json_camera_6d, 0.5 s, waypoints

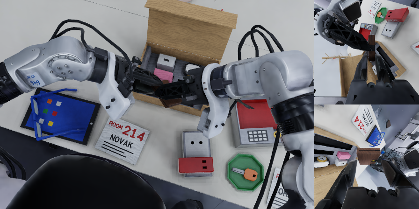R 23 -28 539, -73 9 68, -66 16 -73, 52. L -3 -32 541, 84 23 48, -52 59 62, 14. Camera 669, 0 -31 -95
{"right": {"position": [0.023, -0.028, 0.539], "rotation": [0.173, 0.983, 0.060, -0.663, 0.161, -0.731], "gripper": 0.052}, "left": {"position": [-0.003, -0.032, 0.541], "rotation": [0.141, 0.774, -0.618, -0.518, 0.589, 0.620], "gripper": 0.014}}

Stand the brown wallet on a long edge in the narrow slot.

{"right": {"position": [0.039, -0.030, 0.527], "rotation": [0.173, 0.983, 0.058, -0.668, 0.161, -0.727], "gripper": 0.052}, "left": {"position": [-0.003, -0.032, 0.541], "rotation": [0.142, 0.774, -0.618, -0.518, 0.590, 0.619], "gripper": 0.000}}
